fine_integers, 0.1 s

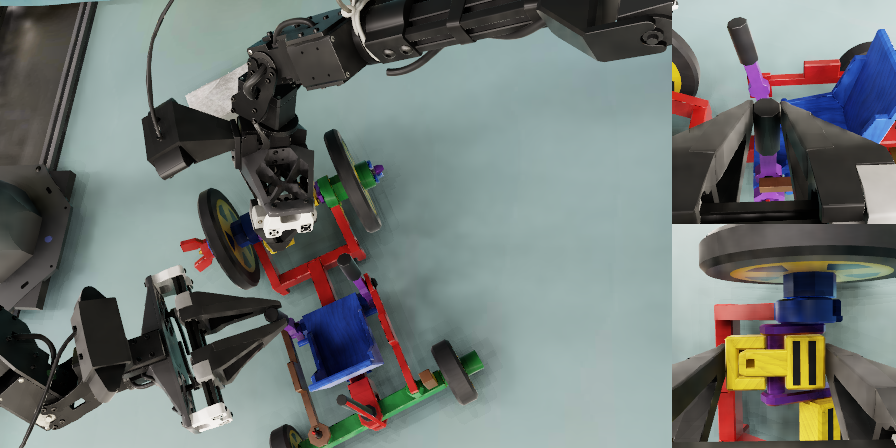R -1 67 84, -38 32 -87, 88 43 -22, 50. L -115 43 116, 45 -85 -26, -89 -46 -3, 13. Camera -244 -205 707, 34 29 -89, 10 -96 -27
-150,6715,8395,-14484,-21873,-818,5046,-11481,4302,11602,17814,-11165,13936,1307

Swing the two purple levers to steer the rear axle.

-143,6720,8394,-14484,-21877,-831,3878,-10655,4911,11713,17865,-10579,13307,39
